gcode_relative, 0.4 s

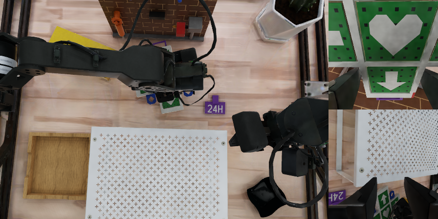R -103 -160 245, -26 57 -78, -7 79 61, 28. L 106 -2 79, 47 -8 -88, -20 96 -20, 61. Camera -116 -12 742, 14 0 -99, 3 -100 0

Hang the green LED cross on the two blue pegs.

T1 G91 G1 X-0.2 Y-0.3 Z0.8 A0.1 B-0.1 C0.3 S27.8
T2 G91 G1 X2.6 Y6.4 Z18.1 A-13.1 B-1.5 C22.8 S20.2
